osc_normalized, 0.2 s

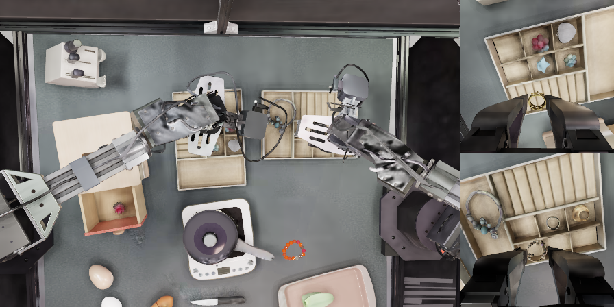R 183 -210 77, 0 0 -100, -24 -97 0, 23. L 230 36 79, -1 2 -100, -98 18 2, 20. Camera 211 39 868, -7 -7 -99, -1 -100 7

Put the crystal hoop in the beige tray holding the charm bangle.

[-0.057, -0.046, 0.005, 0.009, 0.004, 0.142, 0.54, 0.081, -0.083, -0.045, 0.011, 0.008, 0.143, 1.00]
